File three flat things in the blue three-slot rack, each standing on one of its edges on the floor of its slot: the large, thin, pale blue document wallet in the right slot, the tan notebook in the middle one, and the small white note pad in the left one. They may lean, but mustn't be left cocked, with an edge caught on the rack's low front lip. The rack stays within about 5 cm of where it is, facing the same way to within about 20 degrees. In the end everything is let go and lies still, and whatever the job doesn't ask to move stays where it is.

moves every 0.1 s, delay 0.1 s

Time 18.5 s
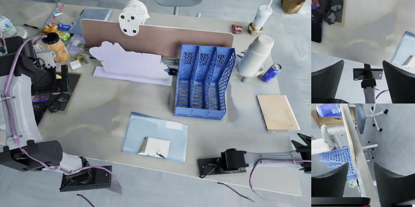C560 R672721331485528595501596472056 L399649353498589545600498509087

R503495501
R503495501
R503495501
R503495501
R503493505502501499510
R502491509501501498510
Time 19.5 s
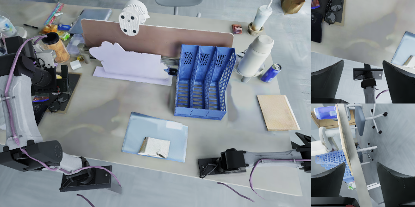C560 R672726334487528595502596472069 L399649353498589545600498509087

R500470525
R500474520
R499478517
R498479516
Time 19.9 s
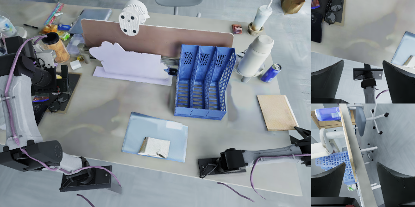C560 R672724340487528595502596472069 L399649353498589545600498509087

R498477516
R499476515
R499476514
R499477514
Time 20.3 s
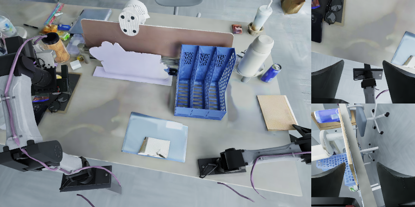C560 R671724343487528595500596472069 L399649353498589545600498509087

R499477512
R499477510
R500478508
R500478507
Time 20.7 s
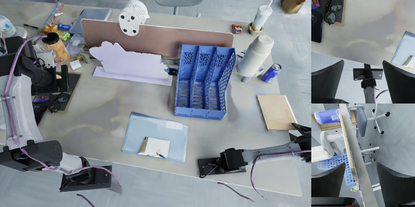C560 R671724345486528595499596472069 L399649353498589545600498509087

R500478506501499497500
R500478506501499497500
R501479507501499496500
R501479506501499496500
R501479506501499496500
R501479507501499496500
R501479506501499496500
R501479506501499496500
R501479507501499496500
R501479507501499496500
R501479506501499496500
R500478506501499497500
R501479506501499496500
R501479506501499496500
R501479507501499496500
R501479506501499496500
R501479506501499496500
R501479506501499496500
R501479506501499496500
R501479506501499496500
R501479506501499496500
R501474508501499496485
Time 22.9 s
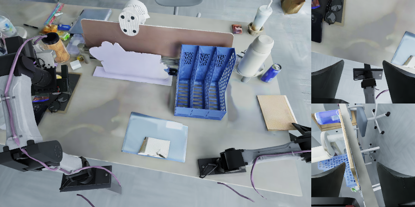C560 R671723345487528595498596472069 L399649353498589545600498509087

R501472509501499497485
R501476508501499498482
R500483506501499500490
R500490503501500501460
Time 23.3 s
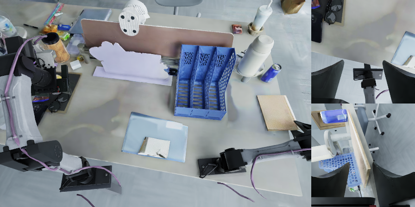C560 R671717347486527595502596473049 L399649353498589545600498509087

R502492502500500499460
R503492502500500498470
R502493502500500498489
R501496501498500499490
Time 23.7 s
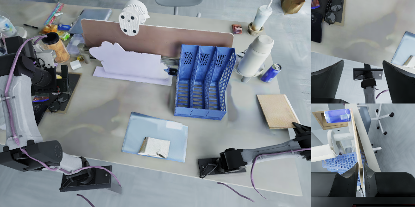C560 R671715348486524596500597476010 L399649353498589545600498509087

R500499500496499499491
R500502500495499499492
R500504499495499499492
R500504499495499499492
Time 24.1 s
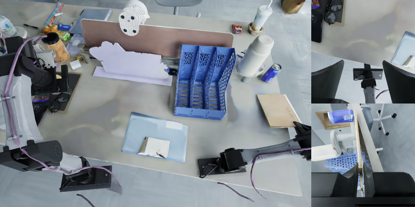C560 R671714348487522597500597477009 L399649353498589545600498509087

R500495499495499499492
R500485499495499498492
R500470500493498497492
R499459501492498496493
R495451503488496492495
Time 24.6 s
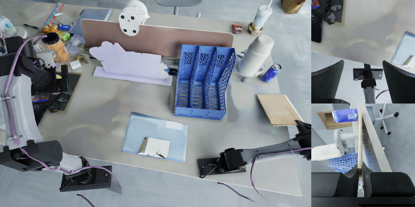C560 R671708348486524596499597476006 L399649353498589545600498509087

R491439506488496490495
R484429510486495486495
R478425512484495484495
R470428513482496484495
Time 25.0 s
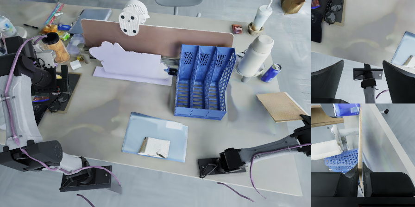C560 R666692349484539591510592463006 L399649353498589545600498509087

R464436513482496485495
R474461508487498492495
R486485503492500498495
R498503498495502503495
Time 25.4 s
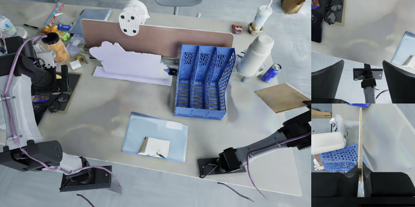C560 R657671353487554583530582452006 L399649353498589545600498509087

R501506497497503504495
R501504499499502504495
R500503500500502504495
R500502500500501503495
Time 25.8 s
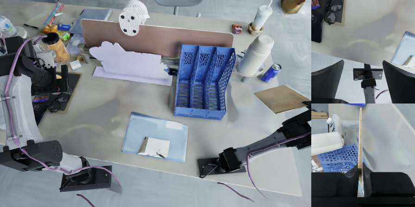C560 R657672353488557582529580448006 L399649353498589545600498509087

R499502500500501504495
R500502500500501503495
R501502501501501503495
R501502501501501503495
R500502501501501503495
R500502501501501503495
R500502501501501503495
R500502501501501503495
R499502500501501504495
R499502501501501504495
R500502501501501503495
R500502501501501503495
R499502501501501503495
R499502501501501503495
R499502500501501504495
R500502500501501503495
R500502501501501503495
R500502501501501503495
R492492503497501500495
R485483505494500496495
R473467508490500490495
R463453511488499484495
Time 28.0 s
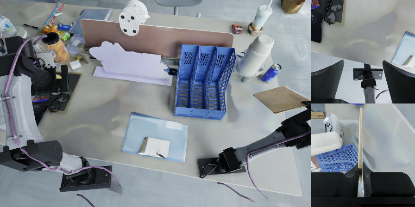C560 R655671353489561579531577445006 L399649353498589545600498509087

R455447511488500481495
R453450510487500480495
R451458509487501481495
R451464508487502481495
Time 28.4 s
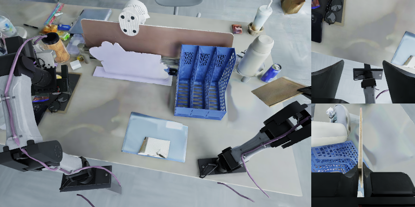C560 R639652358501569572552561440006 L399649353498589545600498509087

R450466507489502480495
R449466504491502479495
R457473500494503481495
R466479497496504484495
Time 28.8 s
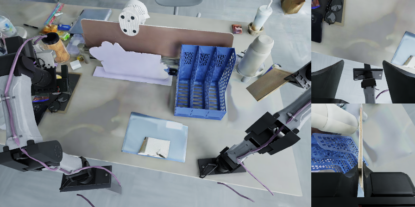C560 R619639361514572568569542441006 L399649353498589545600498509087

R473483497497504486495
R485490498498505490495
R484489498499504489495
R480487497501503488495
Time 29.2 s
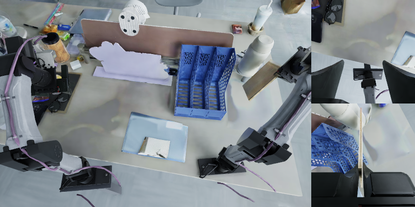C560 R606632361522569569576532444006 L399649353498589545600498509087

R474482497503501487495
R482484495503503489495
R483485495504503489495
R480486496505502489495
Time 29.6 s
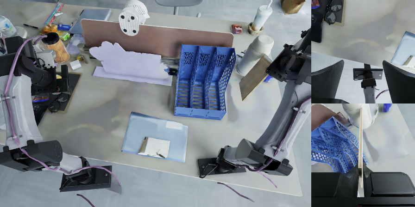C560 R595627359525564573583524450006 L399649353498589545600498509087

R476484494506501488495
R486486494506503490495
R488487493507503491495
R484488493508502490495
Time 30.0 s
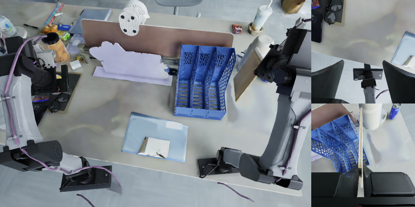C560 R584622357525555579589519459006 L399649353498589545600498509087

R479489493509500491495
R479489492512500491495
R479492492513501491495
R489495495510504493495
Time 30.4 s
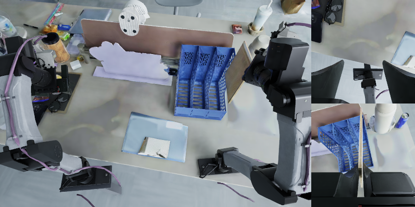C560 R571619354516545588595515474006 L399649353498589545600498509087

R491501497510506493495
R487505498512505492495
R488507500509504493495
R492511501510507493495
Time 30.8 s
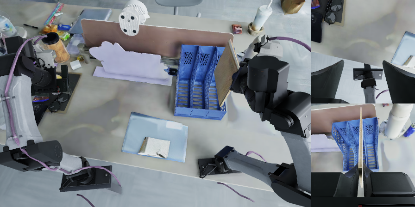C560 R560620350508535593599512488006 L399649353498589545600498509087

R490514500512507493495
R488518499511506492495
R491521502511507492495
R492523505512507492495
